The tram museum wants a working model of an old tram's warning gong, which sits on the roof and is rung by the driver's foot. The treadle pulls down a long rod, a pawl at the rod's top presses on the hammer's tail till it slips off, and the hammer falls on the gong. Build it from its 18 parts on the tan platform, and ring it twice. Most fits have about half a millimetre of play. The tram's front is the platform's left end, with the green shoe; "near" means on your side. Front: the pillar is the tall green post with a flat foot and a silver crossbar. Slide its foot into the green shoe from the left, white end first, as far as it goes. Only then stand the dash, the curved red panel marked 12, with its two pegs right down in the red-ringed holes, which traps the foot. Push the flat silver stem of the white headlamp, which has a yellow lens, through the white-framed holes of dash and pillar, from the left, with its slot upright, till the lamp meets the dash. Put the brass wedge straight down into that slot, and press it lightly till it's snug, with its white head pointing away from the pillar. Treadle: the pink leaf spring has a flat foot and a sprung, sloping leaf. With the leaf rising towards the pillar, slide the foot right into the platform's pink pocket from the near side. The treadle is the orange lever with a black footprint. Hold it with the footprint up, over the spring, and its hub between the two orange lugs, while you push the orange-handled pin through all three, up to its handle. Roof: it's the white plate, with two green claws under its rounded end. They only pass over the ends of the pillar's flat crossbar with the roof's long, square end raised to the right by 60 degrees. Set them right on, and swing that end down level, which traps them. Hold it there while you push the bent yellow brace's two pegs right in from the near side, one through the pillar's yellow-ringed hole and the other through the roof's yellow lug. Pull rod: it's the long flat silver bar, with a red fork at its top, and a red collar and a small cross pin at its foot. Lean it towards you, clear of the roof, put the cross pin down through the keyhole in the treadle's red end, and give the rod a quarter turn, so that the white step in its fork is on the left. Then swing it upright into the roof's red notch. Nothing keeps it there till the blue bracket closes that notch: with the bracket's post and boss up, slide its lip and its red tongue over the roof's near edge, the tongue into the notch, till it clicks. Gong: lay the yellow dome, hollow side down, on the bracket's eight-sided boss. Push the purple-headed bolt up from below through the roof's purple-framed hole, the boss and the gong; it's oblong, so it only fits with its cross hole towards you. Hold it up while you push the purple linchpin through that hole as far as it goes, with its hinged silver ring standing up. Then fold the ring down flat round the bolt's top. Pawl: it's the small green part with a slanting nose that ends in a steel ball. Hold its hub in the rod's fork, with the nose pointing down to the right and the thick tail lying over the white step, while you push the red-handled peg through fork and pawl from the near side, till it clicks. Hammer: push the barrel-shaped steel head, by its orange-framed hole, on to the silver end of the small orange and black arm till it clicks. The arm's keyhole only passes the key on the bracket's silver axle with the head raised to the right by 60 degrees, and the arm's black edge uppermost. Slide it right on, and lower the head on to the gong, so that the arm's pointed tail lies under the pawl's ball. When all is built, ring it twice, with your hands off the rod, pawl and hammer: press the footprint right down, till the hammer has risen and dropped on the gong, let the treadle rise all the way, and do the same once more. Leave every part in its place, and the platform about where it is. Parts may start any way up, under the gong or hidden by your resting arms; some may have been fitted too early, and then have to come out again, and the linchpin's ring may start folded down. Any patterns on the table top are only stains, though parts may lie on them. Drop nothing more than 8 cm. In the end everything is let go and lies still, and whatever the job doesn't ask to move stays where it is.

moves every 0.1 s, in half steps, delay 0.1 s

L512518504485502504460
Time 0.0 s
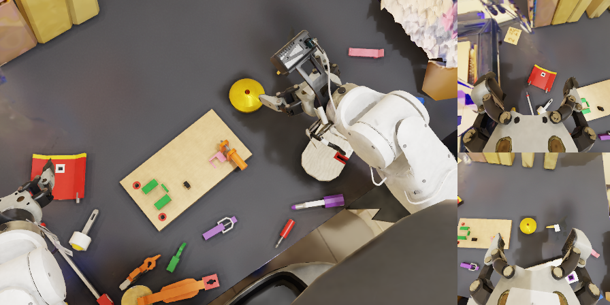C575 R524710343445557561574499567121e608705251 L409705295464558573590503542120e462696183

L526538509470504507460
L534544518464508508460
L534542518464508508460
L534542518463508510460
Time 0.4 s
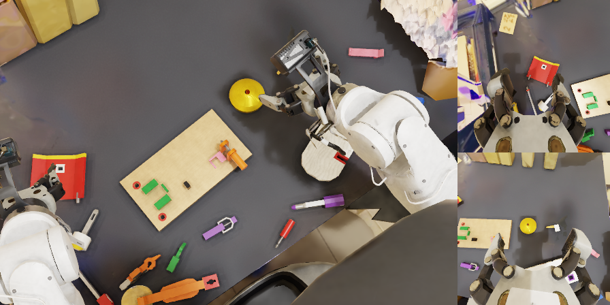C575 R524710343445557561574499567121e608705251 L414714297462572558591518537064e460695189

L534542518463508510462
L534542518464508508478
L534542518462506507490
L534542518462506507500
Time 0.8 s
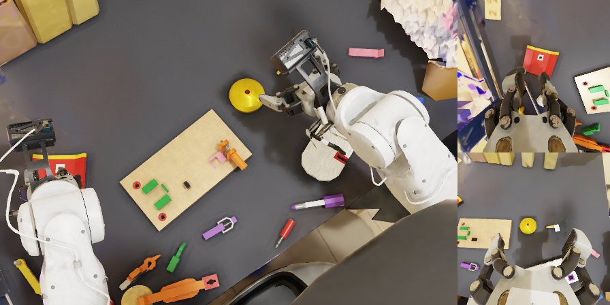C575 R524710343445557561574499567121e608705251 L421724299460583538591532526026e459691199

L534542518463508510500
L529538514466506509500
L526532512471506506500
L522526511476504505500e594502558
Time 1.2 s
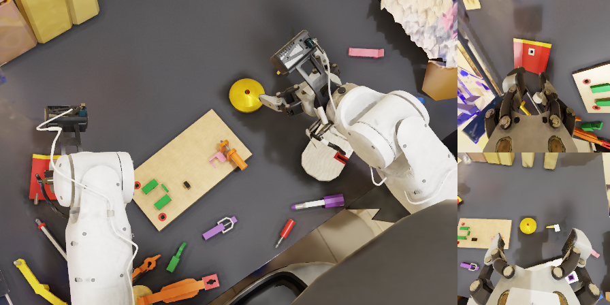C575 R524710343445557561574499567121e608705251 L424730302453586519588546512026e464688211

L529528504489500494500
L514520501491500498500
L508514503489502502500
L511512506486502502500
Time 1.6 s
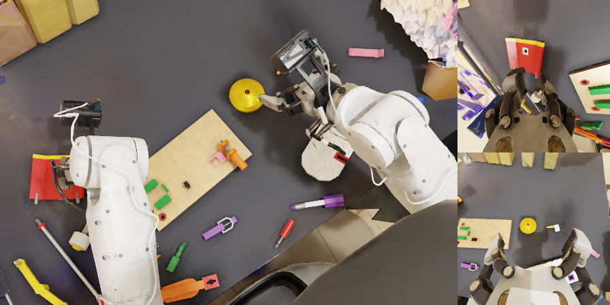C575 R524710343445557561574499567121e608705251 L429735302454588512589545507026e473687218

L509510504489500502500
L512514504490502500500
L508512503490502503500
L509510504490502503500
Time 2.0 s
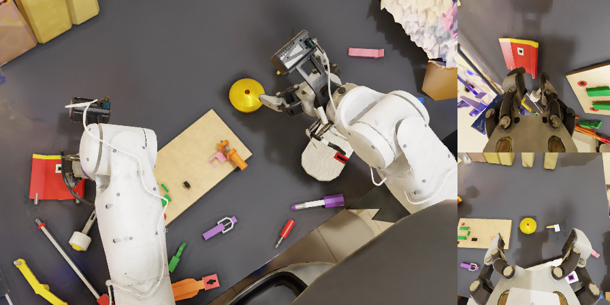C575 R524710343445557561574499567121e608705251 L430737303453588505588547503026e476685222

L506504505
hold
hold
hold
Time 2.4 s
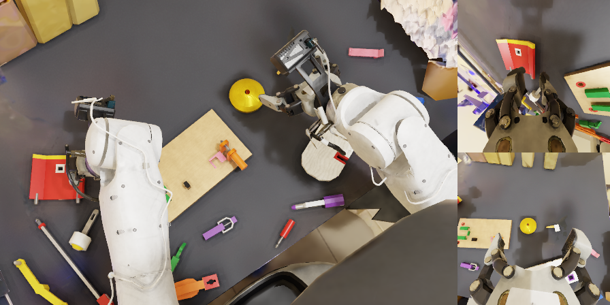C575 R524710343445557561574499567121e608705251 L431738303453588504588547501026e476683224

hold
L497504500500500500494
L494510501500500500494
L494512501
L490512500
L490514500
